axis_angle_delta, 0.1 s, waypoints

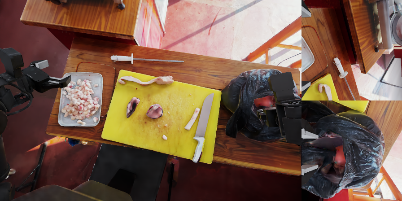R 432 -473 210, 35 -35 -87, 36 -81 46, 50. L 351 333 199, 77 -21 -60, -25 -97 2, 107. Camera 240 -70 734, 18 6 -98, 31 -95 0

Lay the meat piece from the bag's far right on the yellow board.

right position: 2.5 -2.7 -2.4; rotation: 0.56 0.73 0.39 0.7
